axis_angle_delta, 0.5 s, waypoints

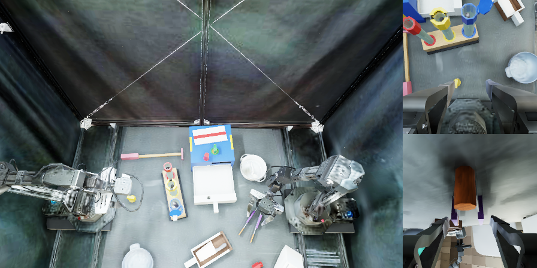R -38 -239 34, -66 39 -64, -52 -85 2, 60. L -6 281 268, -1 -40 -92, -100 0 2, 45. Camera -223 13 1228, 44 -1 -90, 1 -100 2

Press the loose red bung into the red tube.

right position: -1.4 0.4 5.2; rotation: -0.65 -0.73 -0.23 12.3; gripper: 5.2
left position: -0.1 0.0 0.0; rotation: 0.71 -0.24 -0.66 0.1; gripper: 4.5
